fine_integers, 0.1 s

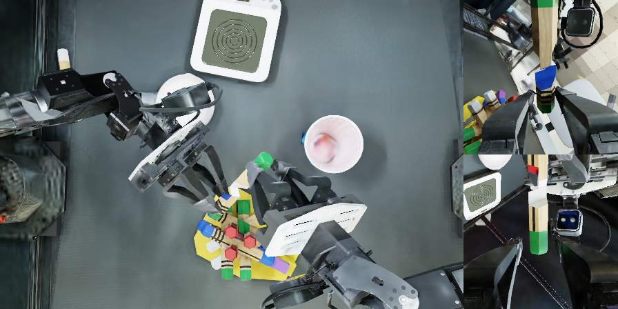R 28 -16 317, 61 59 -53, -10 72 69, 35. L -17 48 247, -68 -73 -5, -50 41 76, 21. Camera 7 -5 863, 7 6 -100, 0 -100 -6
2772,-1648,31742,1988,22939,9651,3502,-1724,4772,24749,12103,-10802,-417,2114

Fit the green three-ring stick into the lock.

2787,-1623,31755,1975,22931,9656,3104,-1738,4791,24741,12118,-10789,-438,0
